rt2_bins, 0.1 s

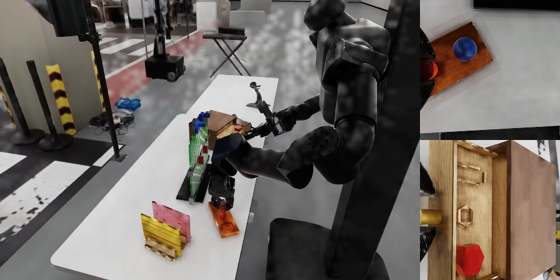R 325 -260 79, 76 -28 -58, -35 -94 0, 33. L 345 264 71, 1 -31 -95, -100 3 -1, 24. Camera 221 1039 797, 19 -85 -50, -98 -21 0

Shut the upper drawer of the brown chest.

0 137 125 128 128 128 128 173 128 128 126 128 128 128 255
